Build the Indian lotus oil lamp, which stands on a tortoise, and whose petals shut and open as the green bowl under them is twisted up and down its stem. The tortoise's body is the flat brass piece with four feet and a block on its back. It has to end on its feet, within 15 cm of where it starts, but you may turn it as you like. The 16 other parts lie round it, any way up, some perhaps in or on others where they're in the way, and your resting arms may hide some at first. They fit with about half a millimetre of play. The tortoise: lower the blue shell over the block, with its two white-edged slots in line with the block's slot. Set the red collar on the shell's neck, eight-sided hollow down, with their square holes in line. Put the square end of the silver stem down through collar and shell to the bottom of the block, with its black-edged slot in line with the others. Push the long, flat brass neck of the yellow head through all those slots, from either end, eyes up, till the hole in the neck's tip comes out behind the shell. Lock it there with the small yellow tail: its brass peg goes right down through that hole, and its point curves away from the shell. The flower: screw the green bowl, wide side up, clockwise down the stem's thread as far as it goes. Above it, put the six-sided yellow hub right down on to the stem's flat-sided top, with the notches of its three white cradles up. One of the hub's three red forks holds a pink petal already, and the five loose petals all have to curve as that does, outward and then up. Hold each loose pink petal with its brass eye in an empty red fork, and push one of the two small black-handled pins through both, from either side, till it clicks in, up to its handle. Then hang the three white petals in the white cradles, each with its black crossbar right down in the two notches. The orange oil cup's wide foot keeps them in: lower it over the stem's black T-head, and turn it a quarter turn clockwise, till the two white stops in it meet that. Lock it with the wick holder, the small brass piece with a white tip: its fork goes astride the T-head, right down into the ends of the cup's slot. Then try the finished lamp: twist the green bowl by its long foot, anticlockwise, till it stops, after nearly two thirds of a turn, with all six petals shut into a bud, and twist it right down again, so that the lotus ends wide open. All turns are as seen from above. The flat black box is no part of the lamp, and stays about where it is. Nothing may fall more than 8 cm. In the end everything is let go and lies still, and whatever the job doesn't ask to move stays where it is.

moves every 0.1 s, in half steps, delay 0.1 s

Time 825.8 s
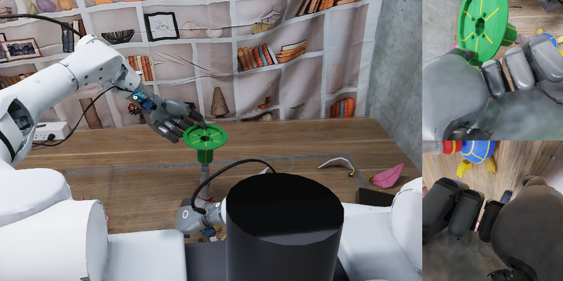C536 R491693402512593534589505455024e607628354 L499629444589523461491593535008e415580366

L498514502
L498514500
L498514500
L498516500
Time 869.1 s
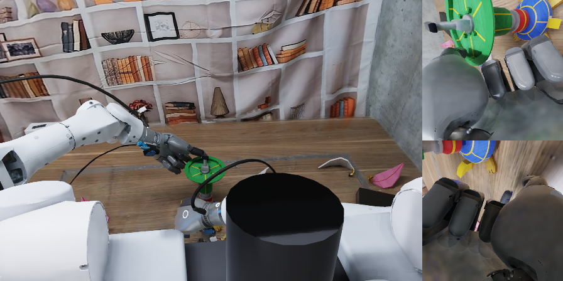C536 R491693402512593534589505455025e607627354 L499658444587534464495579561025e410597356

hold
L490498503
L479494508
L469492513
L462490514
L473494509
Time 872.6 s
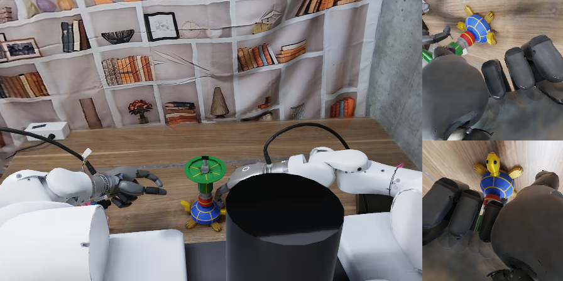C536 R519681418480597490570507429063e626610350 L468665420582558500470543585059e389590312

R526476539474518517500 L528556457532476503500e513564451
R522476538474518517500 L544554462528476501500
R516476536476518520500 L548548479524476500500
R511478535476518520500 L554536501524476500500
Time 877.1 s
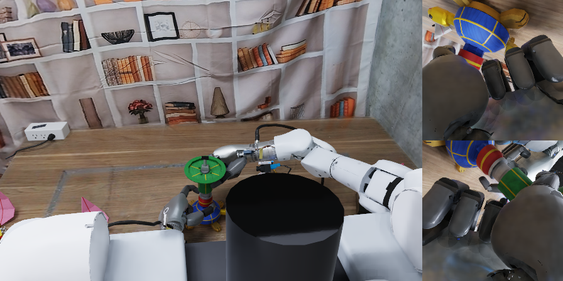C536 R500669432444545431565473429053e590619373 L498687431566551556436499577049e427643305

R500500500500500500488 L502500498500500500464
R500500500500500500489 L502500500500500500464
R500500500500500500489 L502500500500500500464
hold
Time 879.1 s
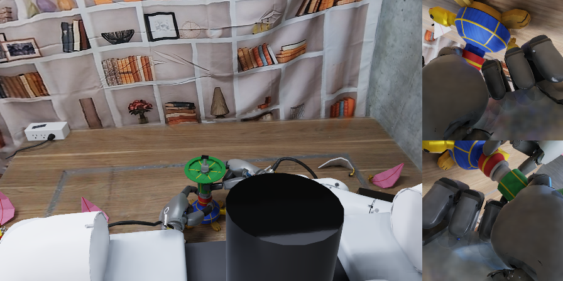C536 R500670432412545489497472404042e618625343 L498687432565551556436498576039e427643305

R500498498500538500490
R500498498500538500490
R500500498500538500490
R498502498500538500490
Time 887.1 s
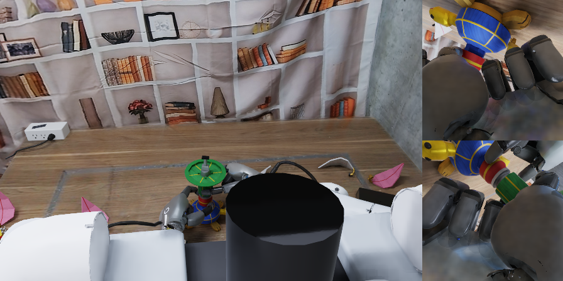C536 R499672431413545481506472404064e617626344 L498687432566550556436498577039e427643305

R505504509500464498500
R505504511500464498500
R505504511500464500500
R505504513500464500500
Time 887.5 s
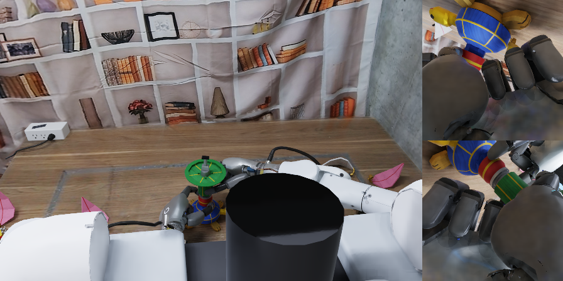C536 R499672431421545458533473410064e613623353 L498687432566550556436498577039e427643305

R507506513500466498500
R507502515500466498500
R507502515500464498500
R508504517500464498500
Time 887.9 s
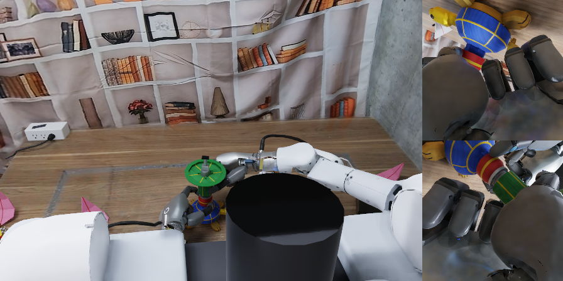C536 R499672430436545437557473422064e600622365 L498687432566550556436498577039e427643305

R510506517500482498500
R513510515
R509508507498502498463
R500502498500500500463
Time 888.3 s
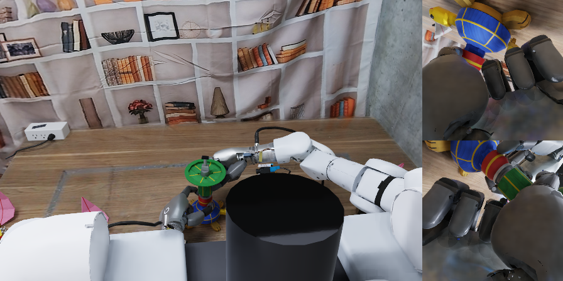C536 R500672433444545431565472429053e585619374 L498687432565550556436498577039e427643305

R498500498500500500488
R498500500500500500490
R498500500500500500490
R498500500500500500490
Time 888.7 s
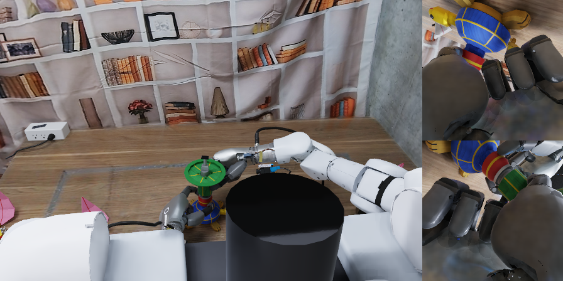C536 R500672433444545431565472430041e588619373 L498687432565550556436498577039e427643305

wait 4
R502502500500516500490
R504502502500532500490
R502500496500538502490
R502500496500538500490
R502500498500540500490
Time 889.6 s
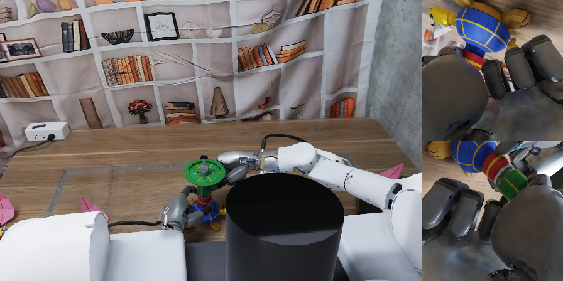C536 R500672433431545444549473417041e603622363 L498687432565551556436498576039e427643305

R502500498500540500490
R502498498500538500490
R502498498500538500490
R502498500500538500490
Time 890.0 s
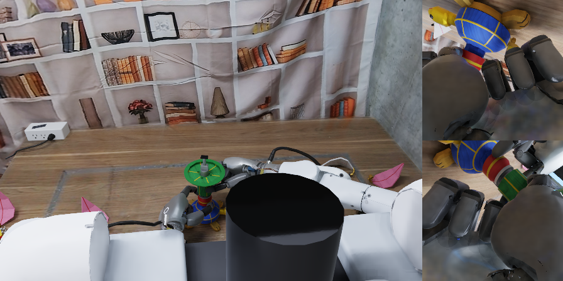C536 R500673432418545465524472407041e614624351 L498687432565551556436498576039e427643305

R502498500500538498490
R500498500500538498490
R500496498502538500490
R500498500502538500490
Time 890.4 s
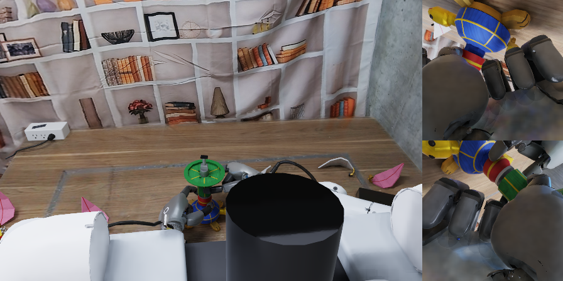C536 R500673432412546489497472404041e617627343 L498687432565551557436498576039e427643305

R500498500500538500490
R502498500500538500490
R502498500500538500490
R500500500500538500490
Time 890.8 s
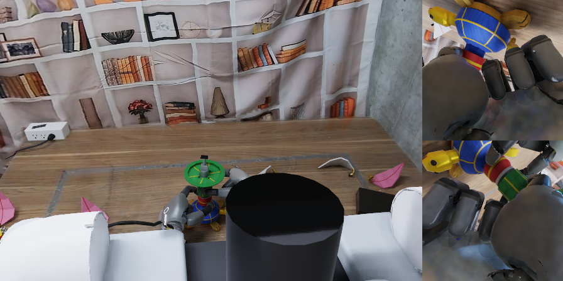C536 R500673432412546514471473408041e612634336 L498687432565551556436498576039e427643305

R498502498500538502490
R500502498500522502490
R500502500500506500490
R502500502500500500529
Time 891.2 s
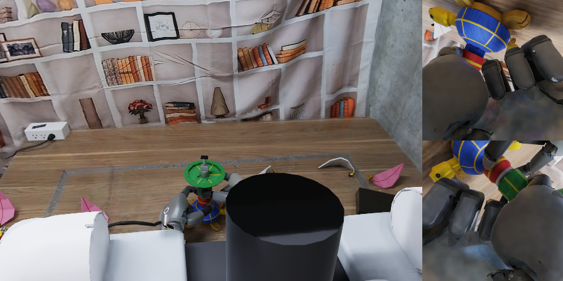C536 R499674431417545532453473416041e603641331 L498687432565550556436498576039e427643305

R502500502500500500529
R502500502500500500515e495504493
Re495504493
hold
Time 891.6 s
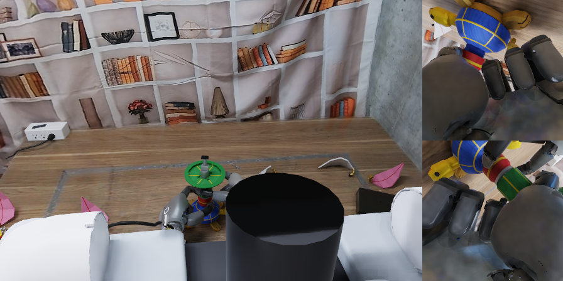C536 R499673431417545532453473416063e603641331 L498687432565550556436498576039e427643305

hold
hold
R504502502500484500500
R506502505500468500500
R511500509502464498500
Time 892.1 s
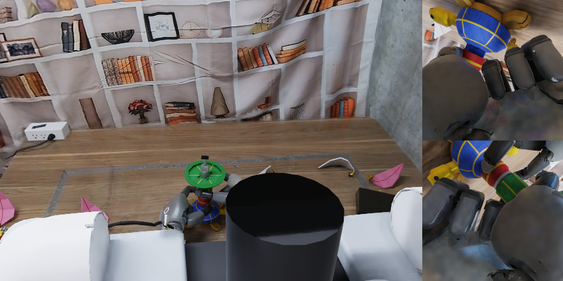C536 R499674430414545524461471413063e606639332 L498687432565550556436498576039e427643305

R505498507502464498500
R506502505502464498500
R506502505502464500500
R507502507502464500500
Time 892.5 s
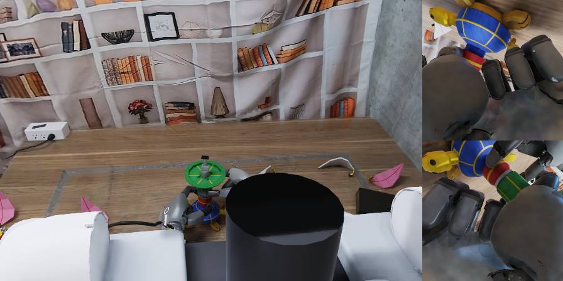C536 R499674431411545500486472405063e615631338 L498687432565550556436498576039e427643305

R507504509502464498500
R507504511500462496500
R503502510500462498500
R505500513502464498500
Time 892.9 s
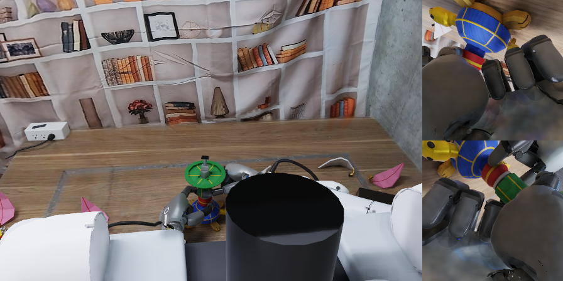C536 R499674431414545475513472405063e616626346 L498687432565550556436498576039e427643305

R505504511502464498500
R507504511500464498500
R507504513500464498500
R507504513500464498500
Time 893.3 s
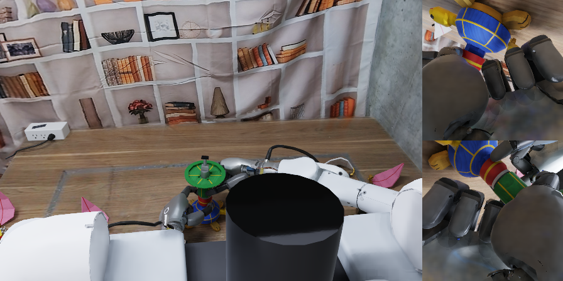C536 R499673431424545452539473412063e609624356 L498687432565550556436498576039e427643305

R507502515500466498500
R508504517500466498500
R508506517500466498500
R510510517500482496500
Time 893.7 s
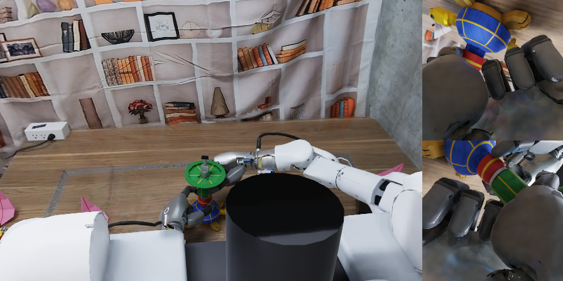C536 R498672431440544433562473427063e594622369 L498687432565550556436498576039e427643305

R515510516
R511506507500502498463
R502504498500500500463
R498502498500500500488
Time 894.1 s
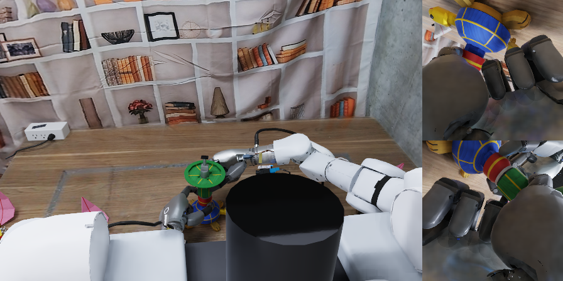C536 R500673433444545431565473429043e584619375 L498687432565550556436498576039e427643305

R500502500500500500488
R498502500500500500488
hold
hold
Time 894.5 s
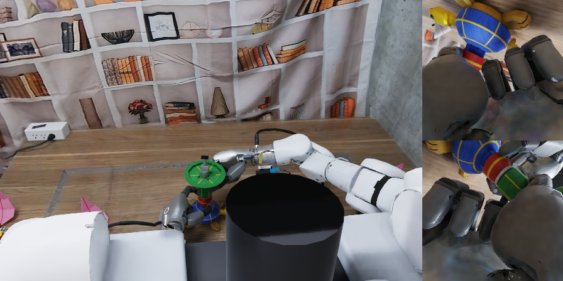C536 R500673433444545431565473429043e585619374 L498687432565550556436498577039e427643305

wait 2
R502504500500516498490
R504506502500530500490
R502504496500538500490
R500504496498540498490
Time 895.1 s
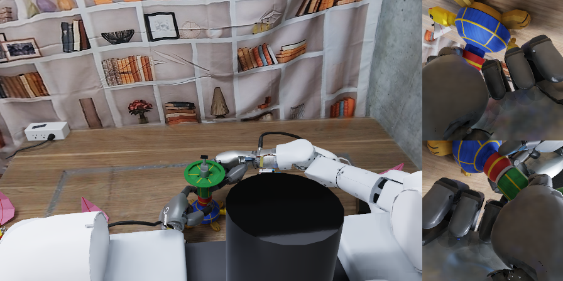C536 R500673433435545439556474421043e597622367 L498687432565551556436498576039e427643305

R500504496498538498490
R500504498500538500490
R502502498500538500490
R502502498500538500490
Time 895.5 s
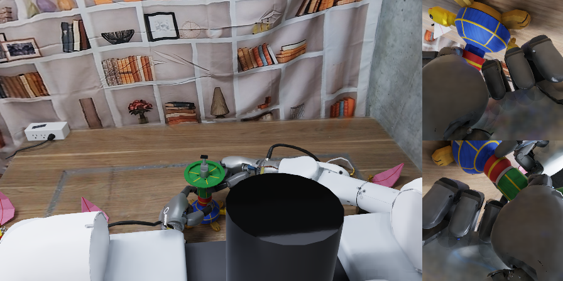C536 R500674433421545459532473409042e611624354 L498687432565551556436498576039e427643305

R502502498500534498490
R502502500498532498490
R502500500498526500490
R502502500500522500490
